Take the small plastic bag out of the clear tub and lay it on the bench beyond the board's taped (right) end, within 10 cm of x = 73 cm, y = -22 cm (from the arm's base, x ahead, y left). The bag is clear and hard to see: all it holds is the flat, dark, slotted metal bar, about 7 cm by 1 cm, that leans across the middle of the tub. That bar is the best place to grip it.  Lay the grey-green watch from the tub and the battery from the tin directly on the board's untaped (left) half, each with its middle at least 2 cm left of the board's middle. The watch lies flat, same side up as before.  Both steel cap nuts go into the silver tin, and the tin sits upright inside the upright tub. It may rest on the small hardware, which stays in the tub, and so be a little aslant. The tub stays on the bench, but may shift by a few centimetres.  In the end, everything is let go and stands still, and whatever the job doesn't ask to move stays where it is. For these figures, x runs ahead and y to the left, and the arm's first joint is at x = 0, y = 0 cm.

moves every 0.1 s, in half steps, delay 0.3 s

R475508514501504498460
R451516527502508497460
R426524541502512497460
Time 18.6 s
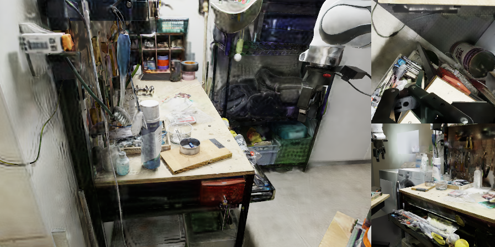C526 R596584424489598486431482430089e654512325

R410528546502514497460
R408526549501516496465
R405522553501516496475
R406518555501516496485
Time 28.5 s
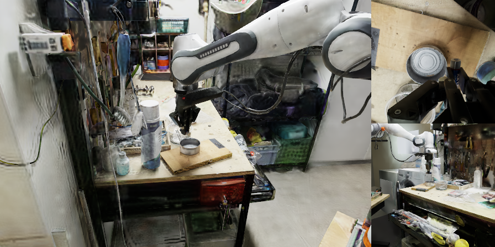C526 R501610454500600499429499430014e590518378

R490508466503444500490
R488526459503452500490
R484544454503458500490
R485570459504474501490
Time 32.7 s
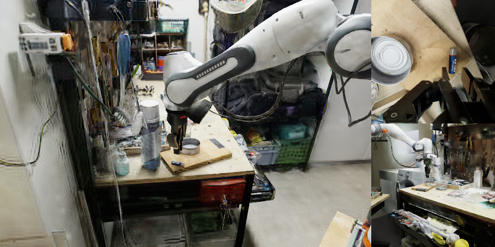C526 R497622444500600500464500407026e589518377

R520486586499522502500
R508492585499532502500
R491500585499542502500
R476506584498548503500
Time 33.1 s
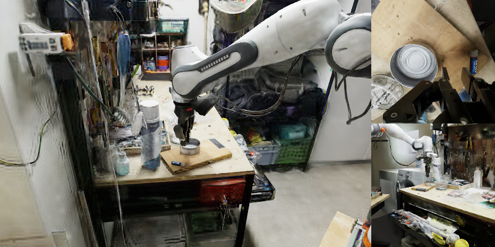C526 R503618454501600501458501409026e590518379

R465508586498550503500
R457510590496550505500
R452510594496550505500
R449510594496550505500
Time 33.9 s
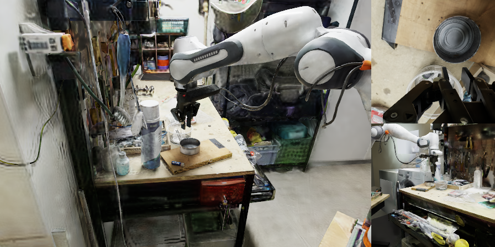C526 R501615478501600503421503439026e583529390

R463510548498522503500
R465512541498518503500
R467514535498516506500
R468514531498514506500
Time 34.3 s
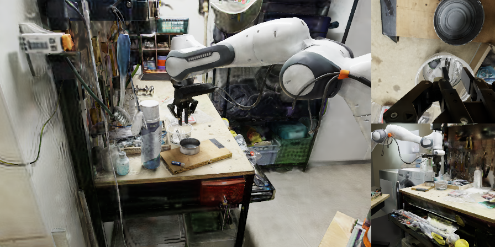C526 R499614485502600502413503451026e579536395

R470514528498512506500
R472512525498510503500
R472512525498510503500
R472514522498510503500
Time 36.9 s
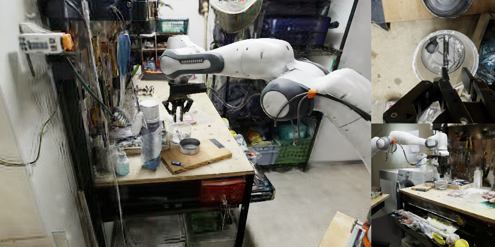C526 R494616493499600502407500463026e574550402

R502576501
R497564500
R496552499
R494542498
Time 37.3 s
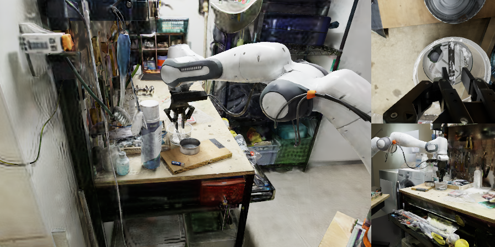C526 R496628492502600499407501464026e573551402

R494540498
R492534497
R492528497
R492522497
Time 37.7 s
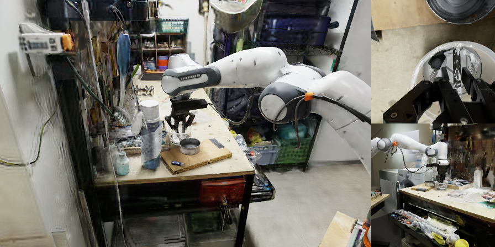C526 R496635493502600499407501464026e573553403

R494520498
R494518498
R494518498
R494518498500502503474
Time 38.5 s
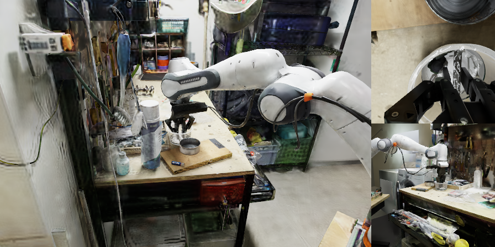C526 R495637493501600499406500465013e573553403

R497512498502500501489
R501490491502500501489
R503470485
R504432484
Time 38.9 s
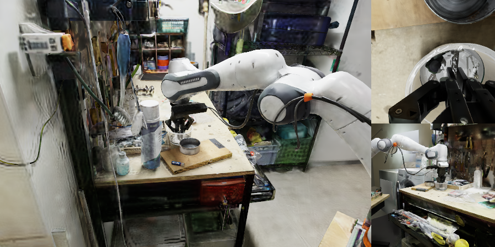C526 R495638493501600499406500465011e573553403

R506396482
R507364483
R510346483
R512380487
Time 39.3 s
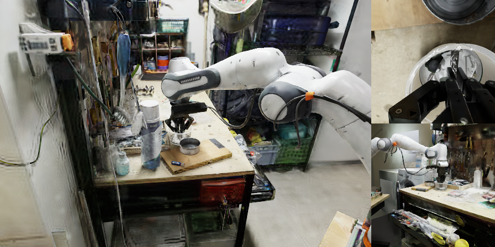C526 R494632492499600500407499464011e574550401

R510422493
R511462498
R512484501499502494490
R512486501499502494490
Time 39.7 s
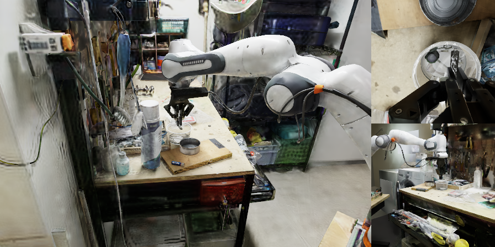C526 R494617490498600500407498464011e575546400

R510486503
R506484505
R504488505
R503494507
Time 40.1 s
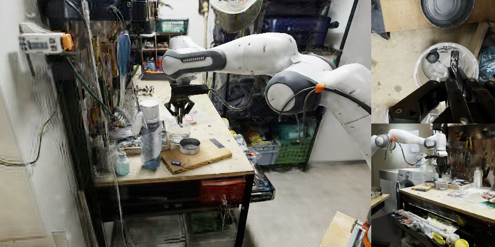C526 R495616489499600499407499464011e575545400

R501500506
R499504504
hold
hold
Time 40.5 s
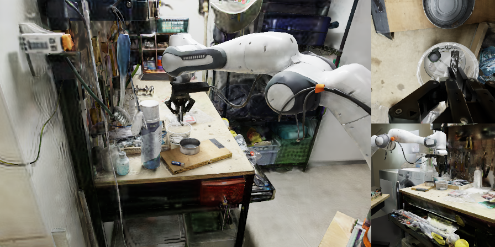C526 R496614490500600499407500464011e575546400

hold
hold
R500496497
hold
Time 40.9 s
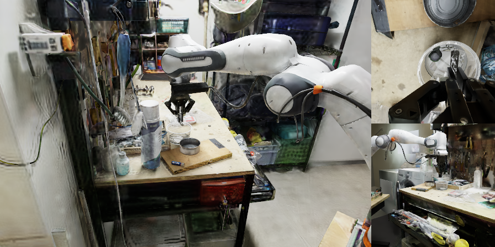C526 R496615491501600500406501465011e575546401

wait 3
R518500506500490500490
R535500513500478500490
R558500522499462502490
R576500528499450502490
R585498529499444502490
R587496526500442503490
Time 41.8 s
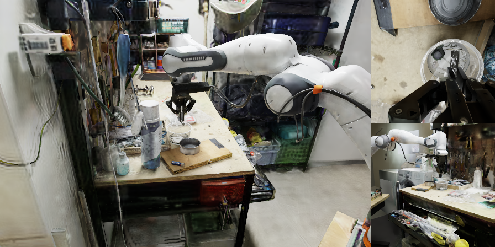C526 R499615493502600500409501459011e576546401

R585496522499440504490
R585498519499438504490
R583502518500438503490
R580506518500438503490
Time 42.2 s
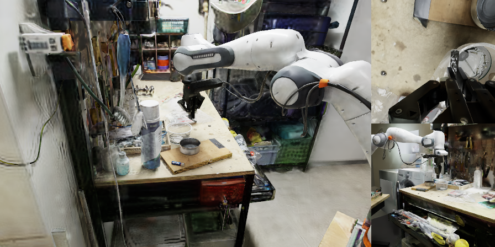C526 R511615500502600500422501437011e581542403

R574518517500440503490
R568530515500442503490
R558552512502458504490
R549572508502474504490
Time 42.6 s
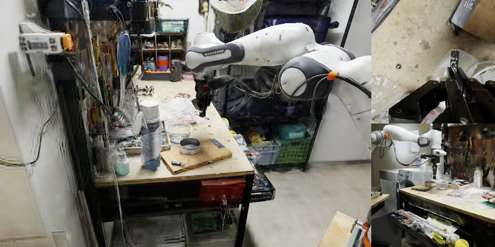C526 R524615505502600499443500418011e587539404

R540578502502484504490
R530580497500490503490
R521576498502492504490
R514566501502492504490
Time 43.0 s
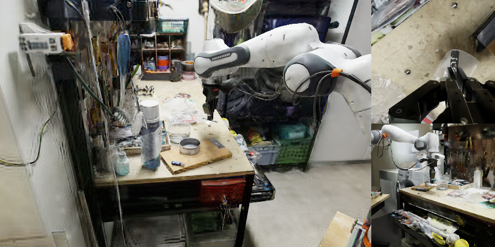C526 R532624508501600499455500411011e589538406

R512558501502492504490
R509544501502494504490
R508534503504494505490
R505524504504494505490
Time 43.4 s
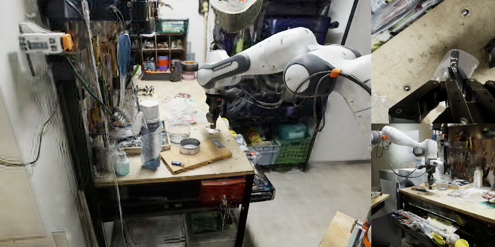C526 R535634508502600499456500410011e590539406

R503520502502494504490
R502514501502494504522
R500512503502494504522
R500510503502494504521
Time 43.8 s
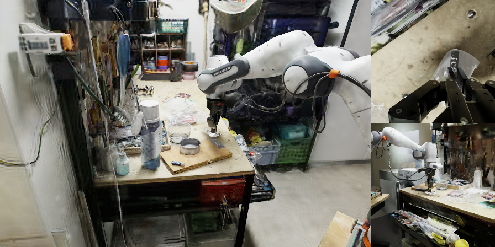C526 R535638508502600499456500410011e590539407

R500508503504494505511
R500490503504494505500
R500470503502494504500
R503440500
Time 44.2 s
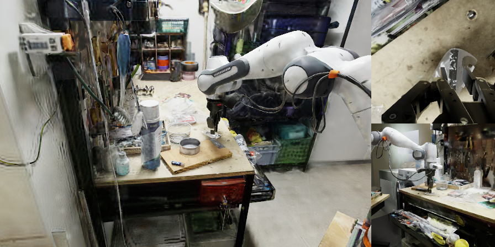C526 R535638508502600499456500410033e590539407

R502414497
R505424494
R506448492
R506476492
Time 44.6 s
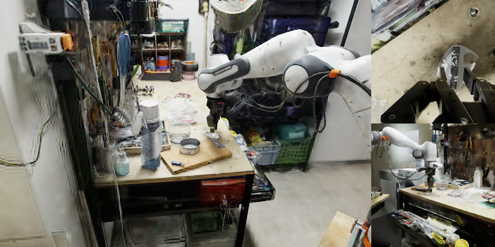C526 R535633509501600500457501410033e590538406

R507494493
R507500493
R506498495
R504498495
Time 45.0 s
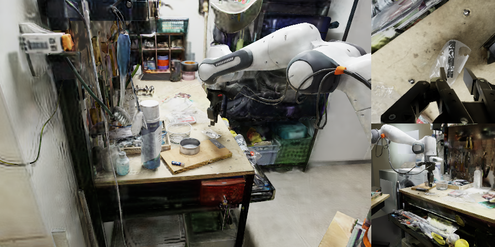C526 R535627509500600501458501409033e591536405

R501498496
R498498496
R498498496
R498498496
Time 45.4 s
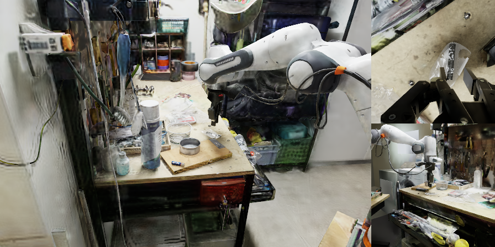C526 R536627509501600500459500409033e591536405

R498498496
R498498496
R498498496
hold
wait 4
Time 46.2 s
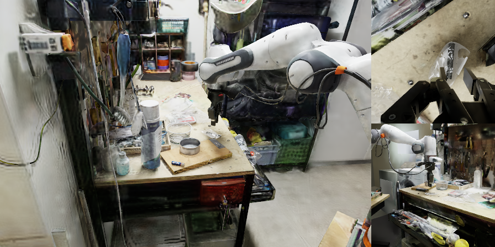C526 R535627509500600500459500409033e591536405

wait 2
R479490492502504501492
R457480484502510501492
R434470475501516498495
R419462472501520498500
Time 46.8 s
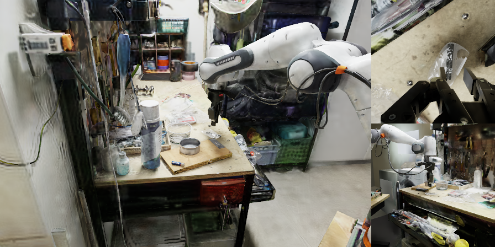C526 R535627508500600499459499409030e591535404

R422462476501522498500
R420468482501522498500
R420474484501524498500
R425482491501522498500
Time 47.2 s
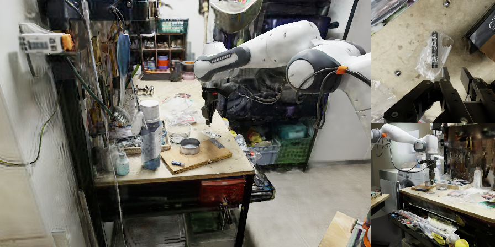C526 R525622502499600499454499411024e589535402

R419492493502522497500
R419504496502520497500
R422510498502520497500
R438512504502518497500
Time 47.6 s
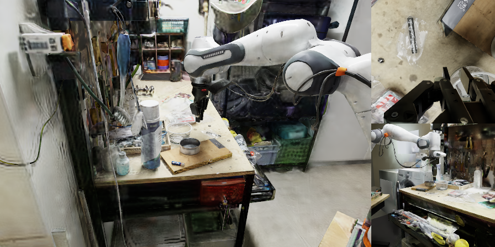C526 R514617497499600499448499415024e585536401

R447512509504516498500
R456510513504514498500
R462510512504512498500
R466510513501512498500
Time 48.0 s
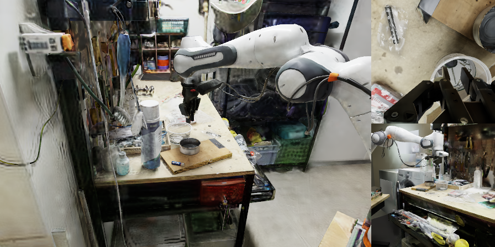C526 R505617493500600499443499418024e581540401

R469510512501512498500
R471510513501512498500
R471510513503510500500
R470510511504510498500
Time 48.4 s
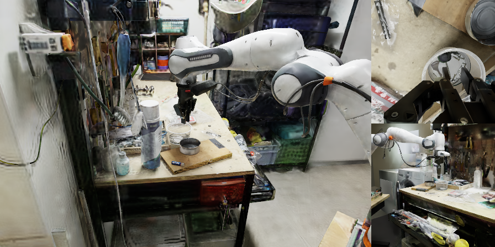C526 R501617492500600499441499419024e579542401

R475510511504510498500
R481510513502510497500
R487510515502508497500
R490510517501508498500
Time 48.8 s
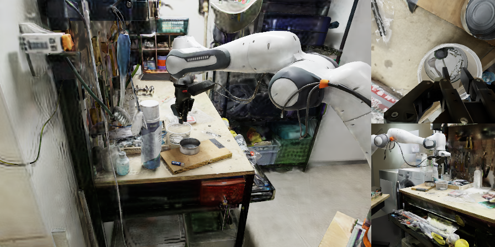C526 R498617491499600499440499420024e577545401

R492512519503508500500
R493510517503508500500
R493508517503506500500
R493498517
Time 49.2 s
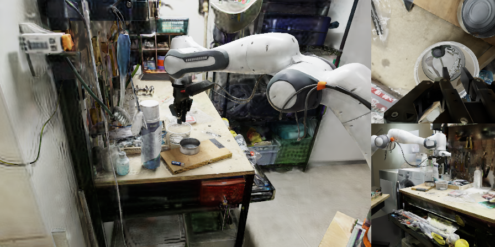C526 R497618491500600498439499421024e576547402

R492488514
R496484509
R499486504
R502492501
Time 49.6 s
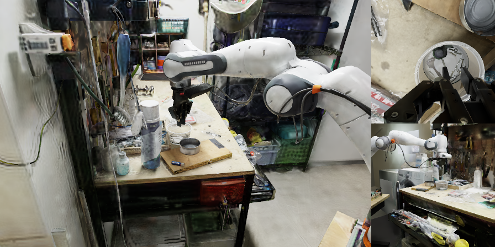C526 R496619493500600499437499422024e576549403

hold
R504502498
R504502498
R504502498
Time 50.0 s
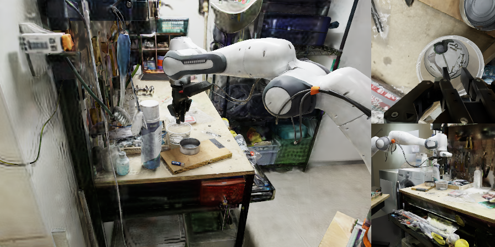C526 R496618493500600500437500422024e575550403

R504502498
R504502498
R504502498
R504502498
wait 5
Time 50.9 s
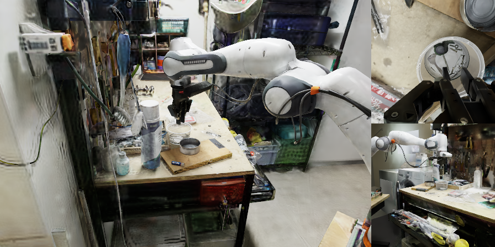C526 R496619493500600499437500422024e576549403

R514516488
R526534477
R528534475
R525538476
R518536478
R511534481
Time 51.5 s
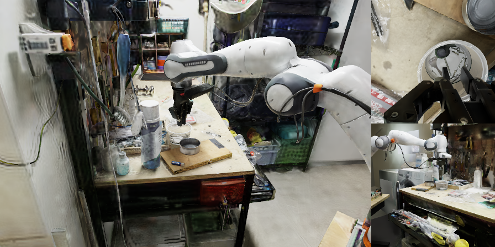C526 R499623492500600499436500423024e577546402

R505524486
R503520490
R500516493502494501500
R499516494503494502500
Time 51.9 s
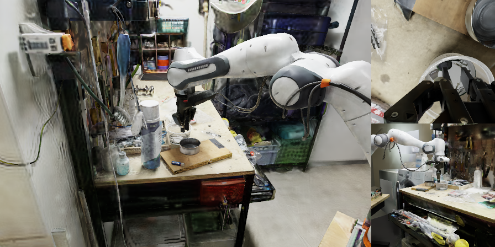C526 R501629490501600499436500423024e578543401

R497512498503494502500
R497512498
R498512496
R497510498
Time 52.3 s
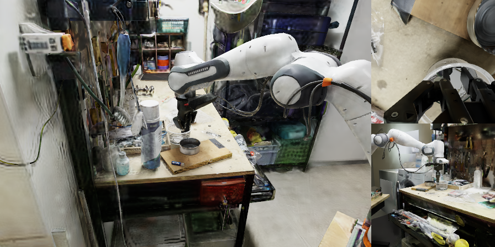C526 R502631490501600499436500423024e578542400

R497510498
R497506498
R496502499
R496498499
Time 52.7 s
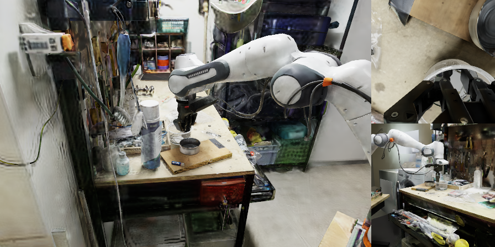C526 R502633489501600499436500423024e578542400

R496496499
R494496498
R493498500
R496498499
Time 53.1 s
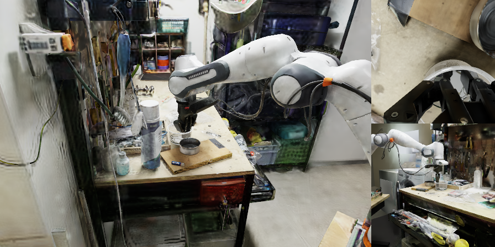C526 R502634489501600499436500423024e578542400

hold
hold
hold
hold
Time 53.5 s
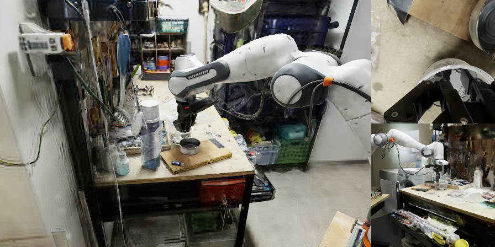C526 R501633489500600500438500422024e578542400

R504500498
R507500493
R507500493500502500495
R506500495500502500495
R504498498
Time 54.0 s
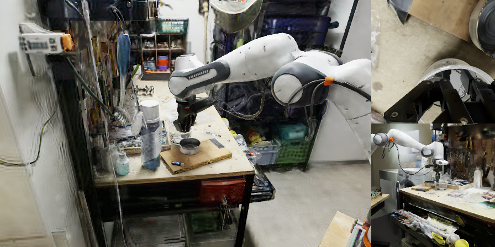C526 R502634489500600500438500422024e578541399

R501500498
hold
hold
hold
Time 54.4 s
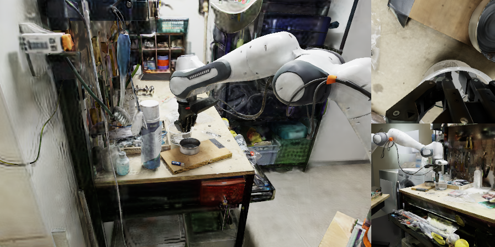C526 R502633488500600500438500422019e579540399

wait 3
R500500500498500499481
R500500500498500499481
R500500500498500499484
R500500500500500500487
R500500500498500499487
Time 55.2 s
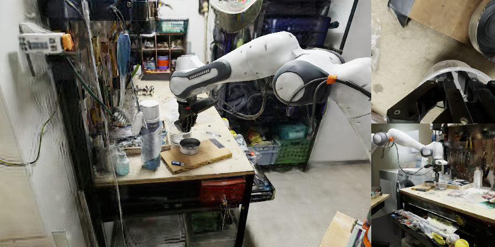C526 R502633488500600500438500422014e579540399

R500500500498500499487
hold
hold
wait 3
R498500503
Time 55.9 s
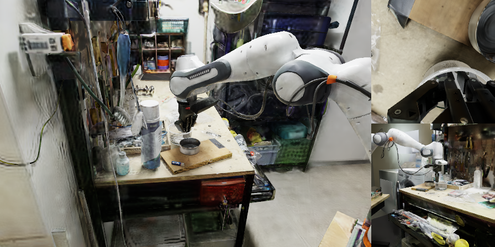C526 R503633488500600500438500422014e579540399

R496500505
R496500505
R490488510
R484476516
